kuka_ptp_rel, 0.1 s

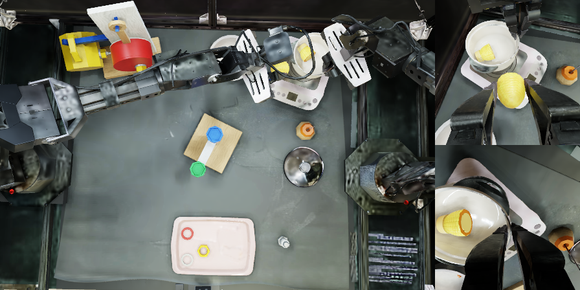R joints -60 -1 30 0 60 94, 269 -304 93, -1 -1 -100, -89 -45 1, 3. L joints 23 35 -23 -7 24 9, 251 -166 161, 24 -75 -61, -95 -30 0, 33. Camera 3 -17 860, 9 -1 -100, 3 -100 1

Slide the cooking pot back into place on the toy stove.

R: PTP_REL {A1 1.12, A2 0.06, A3 0.00, A4 0.00, A5 -0.07, A6 1.15}
R: GRIP(0.0)
L: GRIP(0.0)
